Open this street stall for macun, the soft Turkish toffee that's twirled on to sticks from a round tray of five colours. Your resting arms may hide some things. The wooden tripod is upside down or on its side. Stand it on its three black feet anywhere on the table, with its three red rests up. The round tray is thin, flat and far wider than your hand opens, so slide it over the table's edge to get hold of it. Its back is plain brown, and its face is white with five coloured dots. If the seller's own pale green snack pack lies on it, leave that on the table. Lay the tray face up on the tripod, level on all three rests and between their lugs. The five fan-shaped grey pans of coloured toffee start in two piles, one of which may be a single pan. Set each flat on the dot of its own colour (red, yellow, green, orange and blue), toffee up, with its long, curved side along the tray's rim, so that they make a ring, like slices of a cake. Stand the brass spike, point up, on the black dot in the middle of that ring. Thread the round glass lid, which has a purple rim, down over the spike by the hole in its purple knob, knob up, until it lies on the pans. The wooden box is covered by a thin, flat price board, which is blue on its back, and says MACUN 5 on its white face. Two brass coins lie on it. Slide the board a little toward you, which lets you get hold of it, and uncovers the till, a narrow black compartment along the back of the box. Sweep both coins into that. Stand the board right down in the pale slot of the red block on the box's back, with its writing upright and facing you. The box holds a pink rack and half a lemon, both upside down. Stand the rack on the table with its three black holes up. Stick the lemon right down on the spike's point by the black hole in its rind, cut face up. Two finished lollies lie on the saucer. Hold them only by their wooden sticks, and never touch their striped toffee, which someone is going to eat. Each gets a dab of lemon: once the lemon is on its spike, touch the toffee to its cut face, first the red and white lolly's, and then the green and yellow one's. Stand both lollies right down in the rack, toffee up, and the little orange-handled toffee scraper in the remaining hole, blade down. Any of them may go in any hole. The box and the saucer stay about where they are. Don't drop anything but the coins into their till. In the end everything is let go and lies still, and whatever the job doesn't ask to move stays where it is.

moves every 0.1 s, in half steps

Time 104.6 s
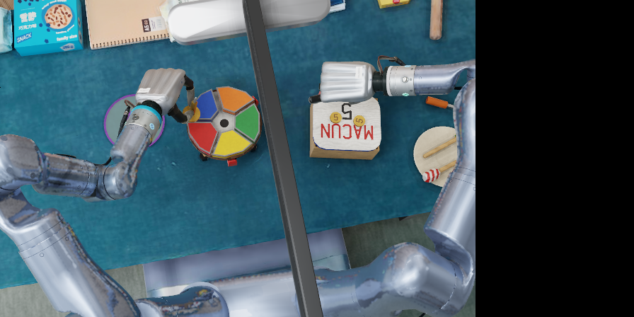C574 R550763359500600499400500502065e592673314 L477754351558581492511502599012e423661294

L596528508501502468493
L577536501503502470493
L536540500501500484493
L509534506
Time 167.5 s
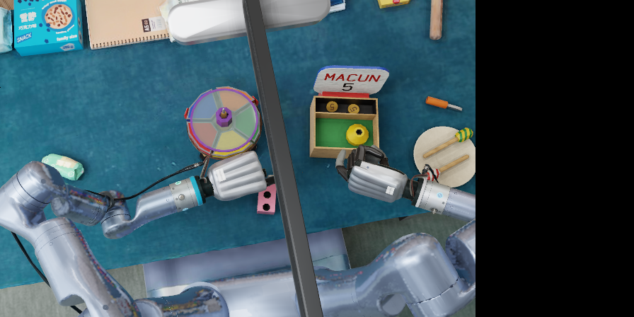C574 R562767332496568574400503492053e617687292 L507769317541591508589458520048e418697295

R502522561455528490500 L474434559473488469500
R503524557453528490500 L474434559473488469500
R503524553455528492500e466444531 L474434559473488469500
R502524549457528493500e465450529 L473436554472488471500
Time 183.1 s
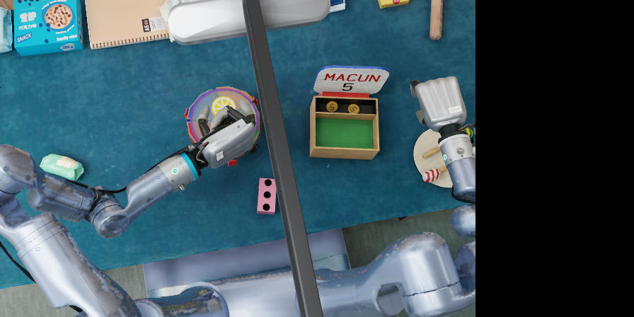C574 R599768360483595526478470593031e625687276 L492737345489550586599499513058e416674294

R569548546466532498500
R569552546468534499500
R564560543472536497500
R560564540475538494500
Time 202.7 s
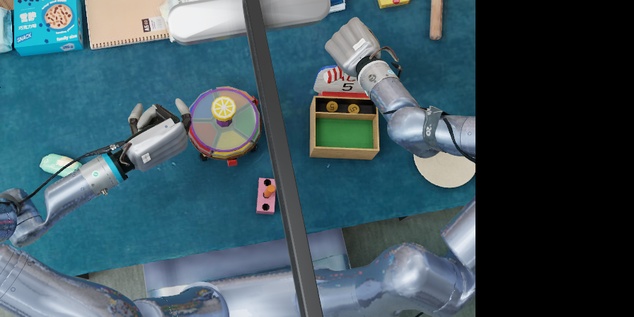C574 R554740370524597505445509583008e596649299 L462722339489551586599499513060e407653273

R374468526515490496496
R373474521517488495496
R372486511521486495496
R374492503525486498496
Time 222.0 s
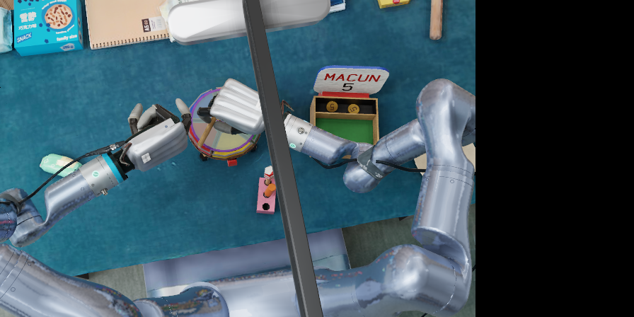C574 R485748341444582491421451537009e582685320 L462722339489551586599499513061e407653273

R500496500
hold
hold
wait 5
R503498496510498502495
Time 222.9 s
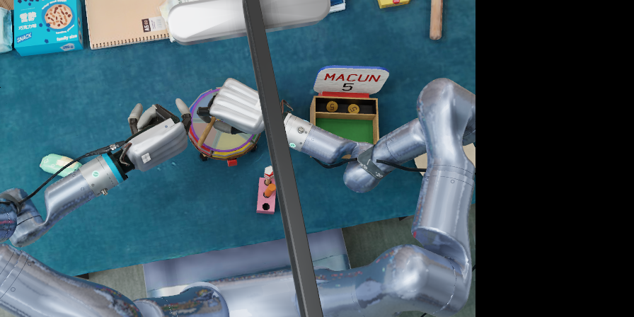C574 R485747341444583492421450536009e583685319 L462722339489551586599499513061e407653273

R506496491518496503495
R517502468531492499495
R530510454541490495495
R536518441544486493495
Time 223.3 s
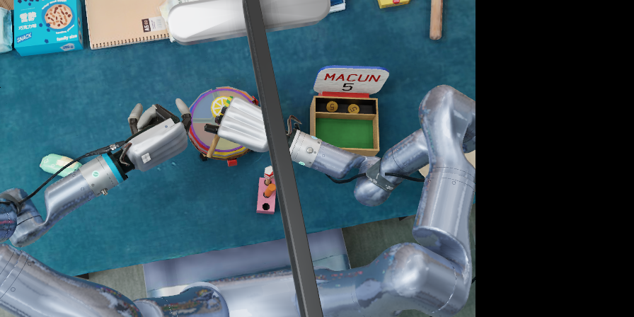C574 R489748336447584508418446521009e585689319 L462722339489551586599499513061e407653273

R538520441546486493495
R540524442546486491495
R540528442544486491495
R540530444544484491495
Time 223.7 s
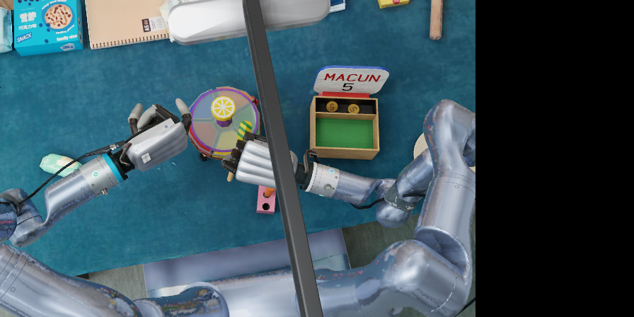C574 R499754323451580535413452490009e590698315 L462722339489551586599499513061e407653273

R539532446544484489495
R537534449546484489495
R534538451546484491496
R534542457546486491496
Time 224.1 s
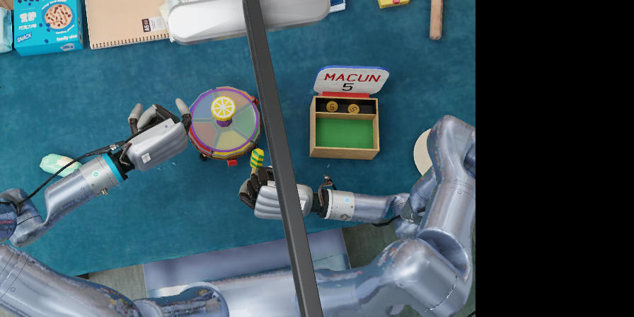C574 R506761314453569555412465468009e593704312 L462722339489551586599499513061e407653273

R533544461546486489496
R530548468544484489496
R527554472546484489496
R521556485544486491496
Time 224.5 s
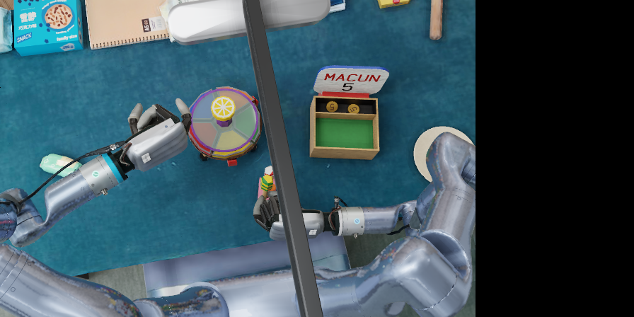C574 R513773308451548573415491449009e595713307 L462722339489551586599499513061e407653273

R513558494538488492496
R506546499525492496496
R501536496510496500496
R498516498
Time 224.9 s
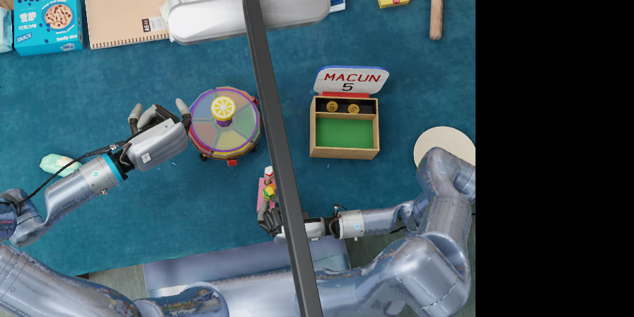C574 R514782308449538577417503444009e593720303 L462722339489551586599499513061e407653273

R499502496
R499496496
R499498496
R498498498
R496498497
R497496495
R497496495
R498498498
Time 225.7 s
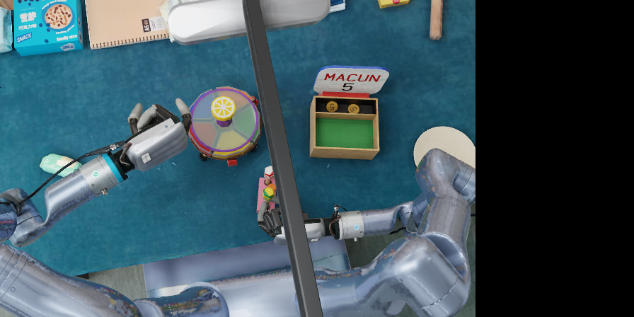C574 R514782307449538577417502444008e593721303 L462722339489551586599499513061e407653273

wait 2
R498498498
R498498498
R499498494
R500498490500498500496
R499504492
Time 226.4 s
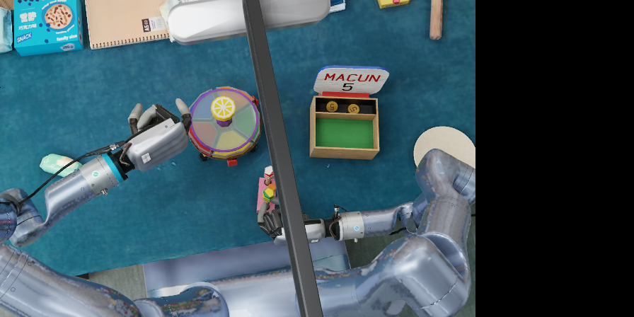C574 R514782307449537577417502444008e593721303 L462722339489551586599499513061e407653273

R499512496
R498516498
R498514498
R498522498
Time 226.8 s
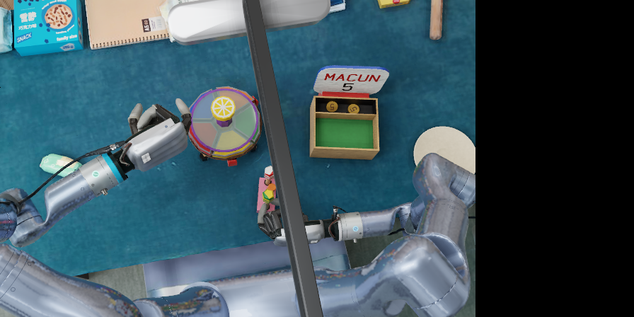C574 R514786307449538577417503444008e592724301 L462722339489551586599499513061e407653273

R499530496
R499526496
R499518496
R498508498
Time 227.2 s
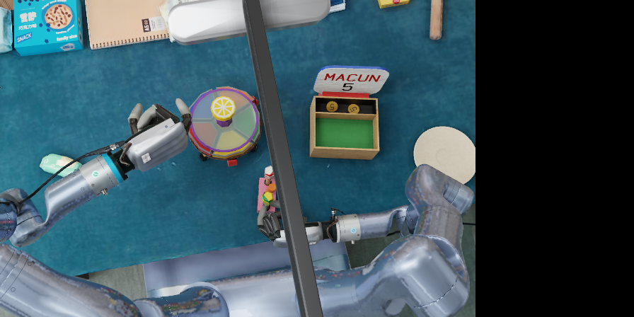C574 R514791307449538577417503444008e590728298 L462722339489551586599499513061e407653273

hold
hold
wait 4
R500500498500500502521
R500500498500500500521
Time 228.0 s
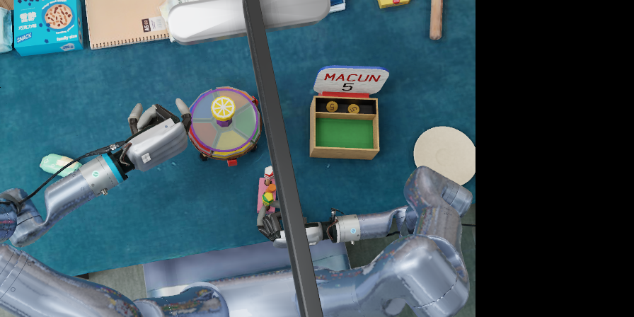C574 R514791306448537577417502444014e590729297 L462722339489551586599499513061e407653273

R500500498500500500511
hold
hold
hold
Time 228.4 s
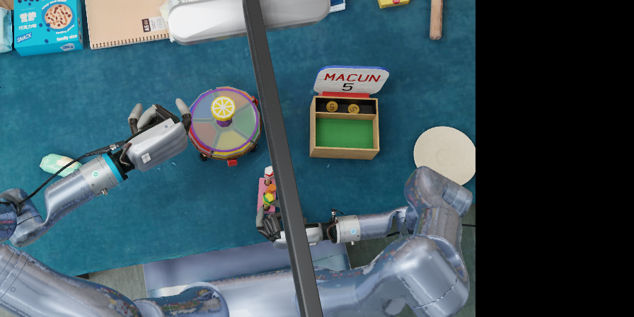C574 R514791306448537577417502444018e590729297 L462722339489551586599499513061e407653273

hold
R508496491
R513490482
R529484474
R541478470500498498500
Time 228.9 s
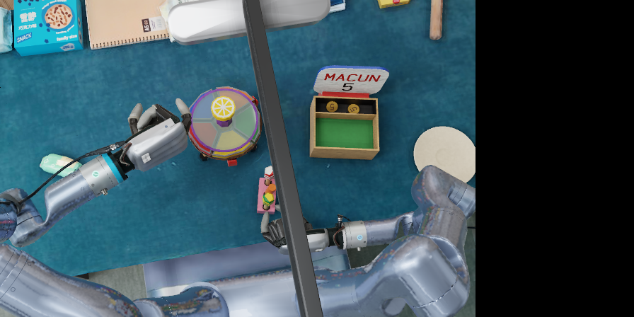C574 R518788302448537577418502443018e594726297 L462722339489551586599499513061e407653273

R575464490499492496500
R603450515497488493500
R612444521498498500500
R608444512497506508500
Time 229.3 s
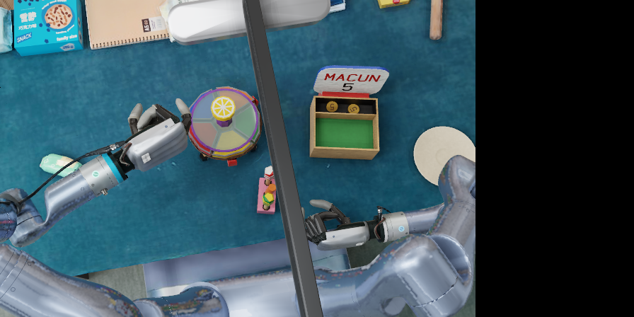C574 R538778303446539574420501441018e602717298 L462722339489551586599499513061e407653273

R582460509501508504500
R558468518508506499500
R529484511
R510494504
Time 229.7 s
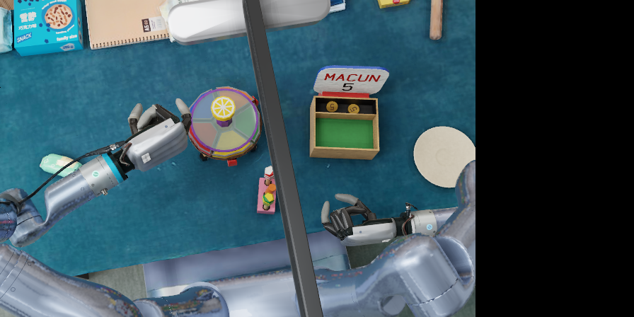C574 R548773305448537577418502443018e607715295 L462722339489551586599499513061e407653273

hold
hold
hold
hold
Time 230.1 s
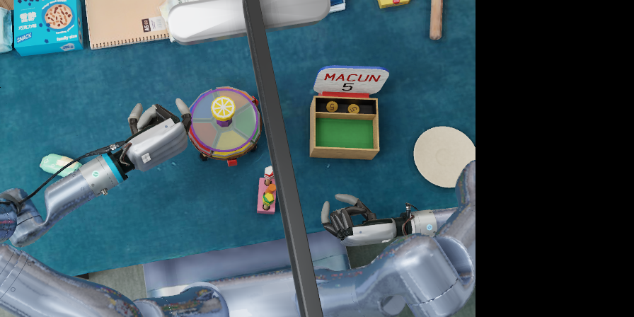C574 R548773305448537577418502443018e607714295 L462722339489551586599499513061e407653273

hold
hold
hold
hold
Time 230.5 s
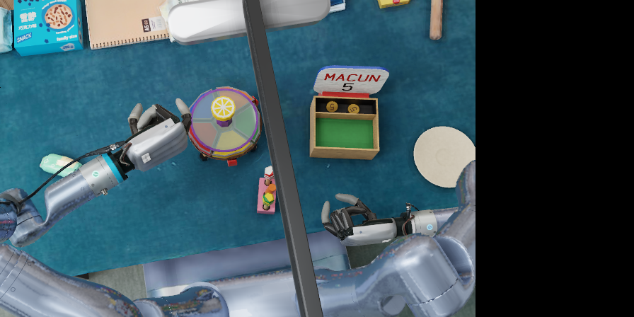C574 R548773305448537577418502443018e607714295 L462722339489551586599499513062e407653273

hold
hold
hold
hold
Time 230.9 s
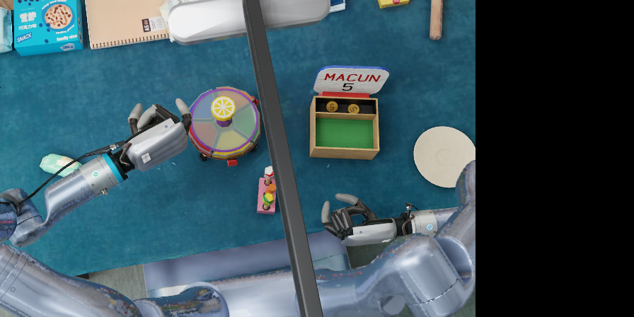C574 R548773305448537577418502443018e607714295 L462722339489551586599499513062e407653273

done
